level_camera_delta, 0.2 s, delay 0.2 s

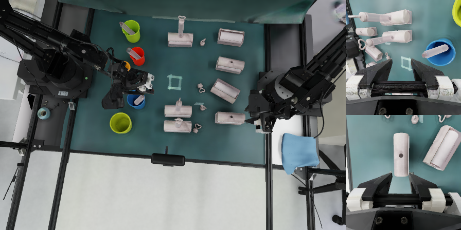R 297 798 160, -42 91 2, 8 2 100, 35. L -87 728 232, 52 83 -19, -83 55 10, 40. Camera 901, 1 98 20, 100 -1 0

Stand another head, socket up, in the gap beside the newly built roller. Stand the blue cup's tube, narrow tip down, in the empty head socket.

R500502499502499500501 L496507500520529514501
